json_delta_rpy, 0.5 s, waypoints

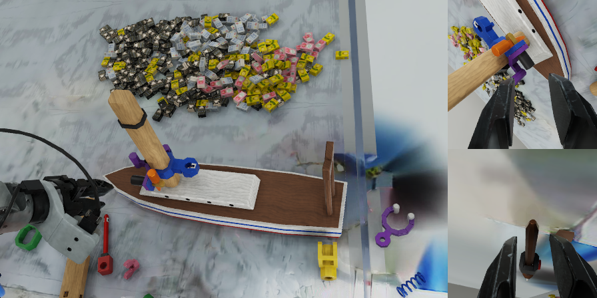R 209 -389 21, 45 -8 -89, -14 98 -16, 25. L 282 149 166, 53 -32 -79, -48 65 -59, 25. Camera 0 -198 717, 53 25 -81, 14 -97 -21

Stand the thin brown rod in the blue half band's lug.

{"right": {"position": {"x": 3.4, "y": -2.4, "z": -5.3}, "rotation": {"roll": -0.1, "pitch": -0.1, "yaw": -0.1}}, "left": {"position": {"x": -0.1, "y": -0.1, "z": -0.1}, "rotation": {"roll": 0.0, "pitch": 0.1, "yaw": 0.0}, "grip": 0.32}}
